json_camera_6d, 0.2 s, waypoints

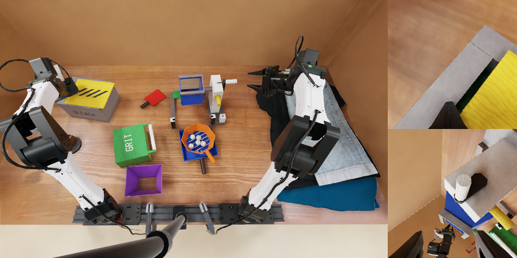R 219 -190 735, -71 -24 67, 8 91 41, 43. L -554 -170 843, -35 -13 93, 86 -45 25, 0. Camera 805, 0 -46 -89
{"right": {"position": [0.219, -0.190, 0.735], "rotation": [0.704, -0.343, 0.622, 0.077, 0.907, 0.413], "gripper": 0.043}, "left": {"position": [-0.554, -0.170, 0.843], "rotation": [-0.383, -0.883, -0.271, 0.856, -0.450, 0.254], "gripper": 0.000}}

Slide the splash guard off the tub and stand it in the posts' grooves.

{"right": {"position": [0.219, -0.189, 0.735], "rotation": [0.704, -0.342, 0.622, 0.077, 0.908, 0.413], "gripper": 0.044}, "left": {"position": [-0.527, -0.167, 0.855], "rotation": [-0.382, -0.890, -0.249, 0.870, -0.438, 0.228], "gripper": 0.001}}
